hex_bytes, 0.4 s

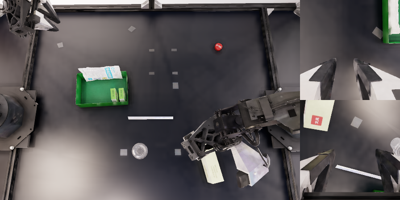R 119 583 45, -27 95 -15, -81 -31 -50, 51. L -268 519 367, 43 90 0, 0 0 -100, 21. Camera 693, -1 96 27, 100 1 0

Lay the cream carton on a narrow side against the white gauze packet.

9A074583B92CA8BA0A23E800800800800800800A32
